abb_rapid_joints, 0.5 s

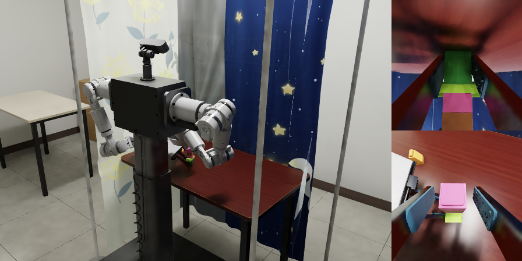R joints -68 111 23 -93 -21 90 45, 361 67 103, 66 26 -70, 35 -94 -1, 52. L joints 81 108 64 84 -36 -89 96, 360 80 16, 29 -78 -56, 94 34 1, 31. Camera -1032 -1150 895, 72 61 -34, 64 -76 0
T_ROB_R: MoveAbsJ [-68.0,111.1,23.5,-93.1,-20.9,89.5,45.0], vmax, fine, tool0;
T_ROB_R: g_MoveTo 52.0;
T_ROB_L: MoveAbsJ [80.9,108.3,64.0,84.3,-35.5,-89.2,96.3], vmax, fine, tool0;
T_ROB_L: g_MoveTo 31.2;

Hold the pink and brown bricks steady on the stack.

T_ROB_R: MoveAbsJ [-71.8,107.3,16.1,-90.5,-30.6,80.3,54.4], vmax, fine, tool0;
T_ROB_R: g_MoveTo 51.6;
T_ROB_L: MoveAbsJ [81.0,108.3,64.0,84.6,-35.4,-88.9,96.3], vmax, fine, tool0;
T_ROB_L: g_MoveTo 0.0;
